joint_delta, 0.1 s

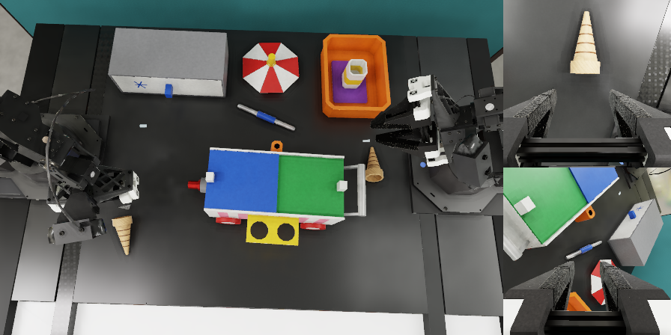R joints 2 -54 55 -3 35 -57, 0 -207 231, 0 82 -58, 50 50 71, 28. L joints -23 -27 57 -17 52 65, -124 292 85, -27 -6 -96, -20 98 -1, 55. Camera -219 13 791, 26 0 -97, 3 -100 1

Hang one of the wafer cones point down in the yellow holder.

R500500500500500500501 L497515505492487512501
